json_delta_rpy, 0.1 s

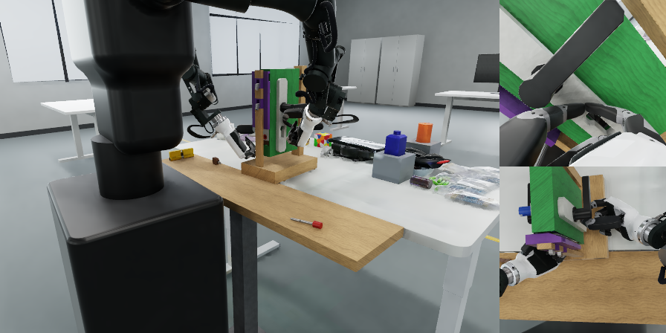R 435 -12 181, -16 99 -1, 70 11 -71, 0, tips -3 128 199, -4 148 204, -13 120 143, -34 125 145, -52 130 146. L 420 59 101, 87 -49 -3, -6 -3 -100, 27, tips 11 111 206, 12 159 211, 20 120 144, 41 126 145, 59 131 145. Camera -231 -769 348, 55 78 -30, 81 -58 -1

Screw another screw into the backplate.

{"left": {"position": {"x": 1.1, "y": -0.7, "z": 1.2}, "rotation": {"roll": -0.1, "pitch": 0.1, "yaw": 0.0}, "grip": 0.32}}
